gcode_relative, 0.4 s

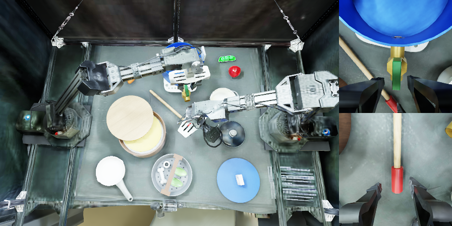R 7 -68 38, 0 -1 -100, 75 -67 0, 45. L 141 -49 114, -1 3 -100, 23 -97 -3, 30. Camera -211 12 924, 29 1 -96, 2 -100 0

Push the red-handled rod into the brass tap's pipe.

T1 G91 G1 X0.4 Y0.4 Z-14.4 A0.0 B0.0 C0.0 S46.3
T2 G91 G1 X0.0 Y0.0 Z0.0 A-0.1 B-0.1 C0.1 S31.6
